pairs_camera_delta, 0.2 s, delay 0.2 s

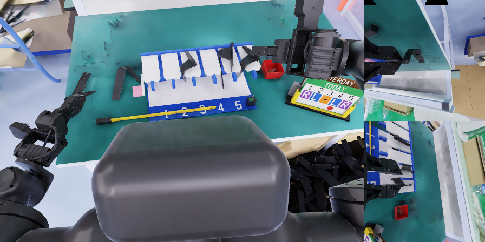R 231 -208 727, -23 -29 93, 97 -3 23, 25. L -347 -77 838, 27 -63 73, 6 -75 -66, 3. Camera 775, 0 -50 -87

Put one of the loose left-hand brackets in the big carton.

R: position x=-26 y=+30 z=-20 rotation rx=+3.3 ry=-2.2 rz=+8.5 grip=+1 | L: position x=+37 y=-17 z=-38 rotation rx=+1.8 ry=+4.3 rz=+5.2 grip=-3
